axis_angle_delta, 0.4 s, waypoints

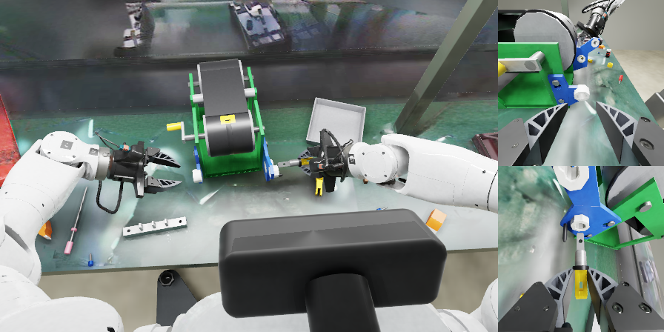R 473 -126 85, 45 55 -71, 82 8 57, 16. L 441 208 107, 8 -86 -50, -99 -10 1, 56. Camera 11 48 872, 50 -3 -87, -5 -100 0

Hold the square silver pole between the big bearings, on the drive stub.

right position: -0.1 0.1 0.0; rotation: 0.29 0.83 0.47 0.1; gripper: 0.0
left position: -0.7 -0.5 -0.5; rotation: 0.55 -0.40 -0.73 7.8; gripper: 5.6
